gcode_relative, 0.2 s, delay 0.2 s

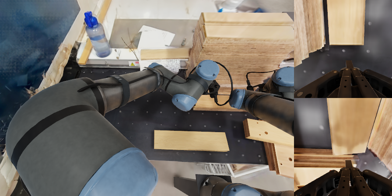R 451 -608 82, 16 -41 -90, 99 5 15, 0. L 449 -204 79, 16 -5 -99, -99 -2 -16, 0. Camera 78 4 742, 48 4 -87, 5 -100 -1

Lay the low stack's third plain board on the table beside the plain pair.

T1 G91 G1 X1.1 Y-1.5 Z-0.4 A-0.2 B0.0 C0.0 S0.0
T2 G91 G1 X1.2 Y-1.2 Z-0.2
